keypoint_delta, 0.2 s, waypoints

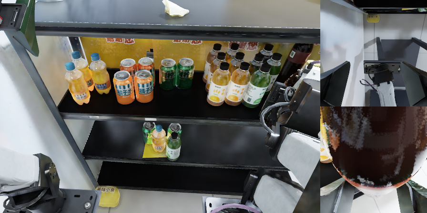R 351 390 378, 49 28 83, 86 1 -51, 61. L -291 182 346, 2 89 46, 100 0 -5, 87. Camera 790, 0 71 71, 100 0 0

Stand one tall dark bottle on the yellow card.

R471480495531484486461482530 L500500500
